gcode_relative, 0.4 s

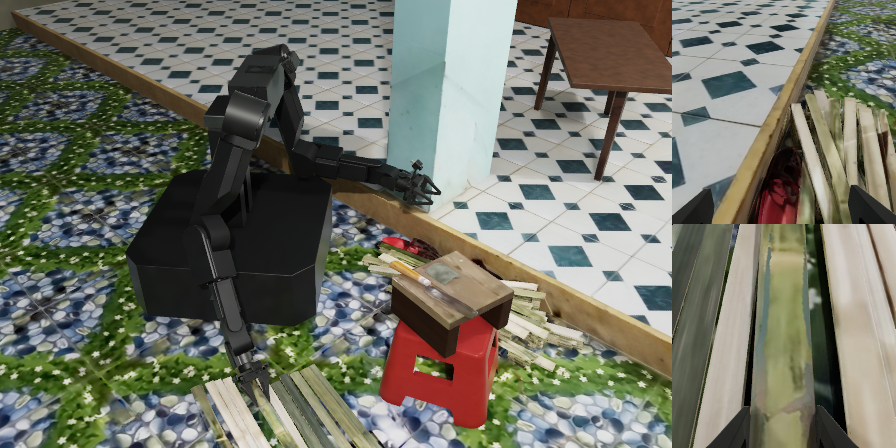R 200 -609 42, 48 -63 -61, -80 -60 -1, 33. L 669 91 304, 90 -39 -19, -40 -92 1, 69. Base. Camera 524 -1715 1412, -9 82 -56, 99 10 0

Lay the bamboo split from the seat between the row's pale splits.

T1 G91 G1 X-0.8 Y0.2 Z-11.6 A0.0 B0.1 C0.1 S0.0
T2 G91 G1 X0.0 Y0.0 Z-11.9 A0.0 B0.0 C0.0 S70.3
